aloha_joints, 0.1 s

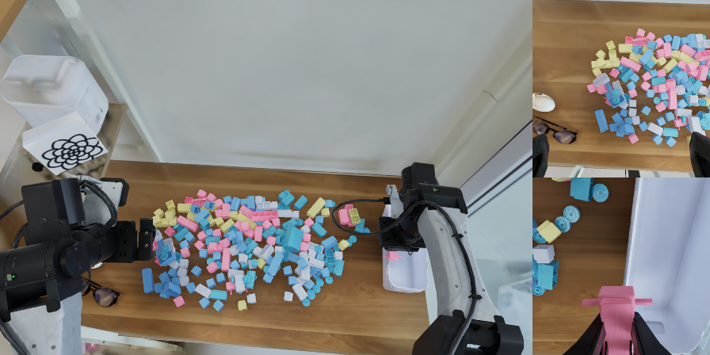R joints -7 100 84 -74 0 -6, 316 -269 141, 1 0 -100, -2 -100 0, 18. L joints 13 76 99 -84 6 12, 272 276 331, 50 1 -87, 0 -100 -1, 98. Camera 66 5 924, 47 2 -88, 2 -100 -2
[0.232, 1.329, 1.734, -1.468, 0.106, 0.207, 1.00, -0.121, 1.743, 1.460, -1.285, 0.000, -0.103, 0.18]

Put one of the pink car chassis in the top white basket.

[0.232, 1.329, 1.734, -1.468, 0.106, 0.207, 1.00, -0.240, 1.655, 1.348, -1.260, 0.000, -0.149, 0.05]
